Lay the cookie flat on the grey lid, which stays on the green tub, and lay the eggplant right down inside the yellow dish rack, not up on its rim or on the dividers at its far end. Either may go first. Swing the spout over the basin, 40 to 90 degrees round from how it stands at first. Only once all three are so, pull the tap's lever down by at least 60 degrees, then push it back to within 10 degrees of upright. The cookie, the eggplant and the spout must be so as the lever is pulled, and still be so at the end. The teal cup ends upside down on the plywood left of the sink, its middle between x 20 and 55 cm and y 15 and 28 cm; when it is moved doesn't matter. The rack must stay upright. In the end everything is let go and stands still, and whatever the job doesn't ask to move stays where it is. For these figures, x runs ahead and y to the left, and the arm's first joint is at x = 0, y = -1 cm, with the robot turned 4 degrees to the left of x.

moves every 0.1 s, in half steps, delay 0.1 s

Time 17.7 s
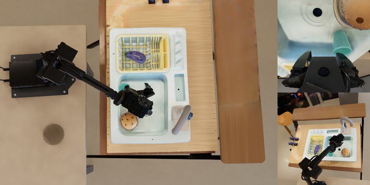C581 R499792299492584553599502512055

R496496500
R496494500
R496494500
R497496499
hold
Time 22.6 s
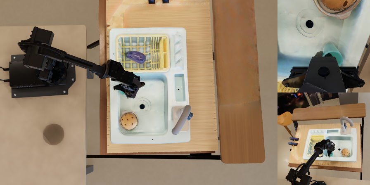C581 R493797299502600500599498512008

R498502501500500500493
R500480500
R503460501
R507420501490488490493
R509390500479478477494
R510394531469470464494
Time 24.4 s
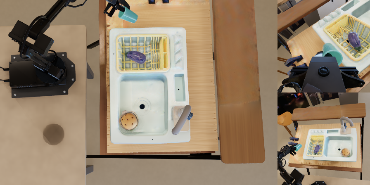C581 R492774363578555469549478584007

R494596560461464466494
R496618527465468473494
R496628509471472479494
R498606501473478483494
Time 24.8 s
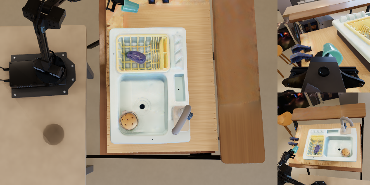C581 R491792374594528481524488596007

R500580500475484484494
R501546502488492491494
R500524500
R500504500
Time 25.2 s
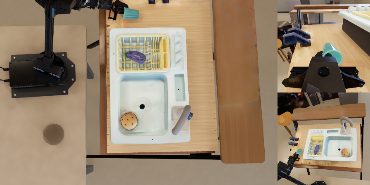C581 R491806374597519486514499599007

hold
R502498504
hold
R501496502
hold
R501498502500500500516
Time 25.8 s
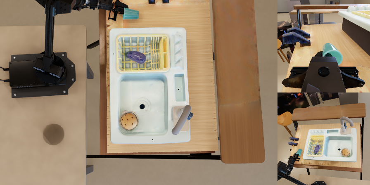C581 R491807374597518486514499599007

R501498502500500500516
R500500500500500500511
hold
hold
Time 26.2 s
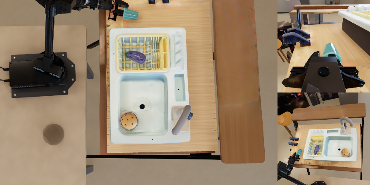C581 R491807374597518486514499599021

hold
R491498500
R482496501
R469490501501498506500
R456486499502498512500
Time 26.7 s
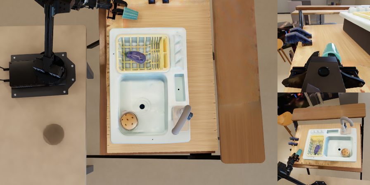C581 R489807375598518488513500599021

R470476498505498534500
R485470501506496554500
R502462492512498557500
R510466485514500556500
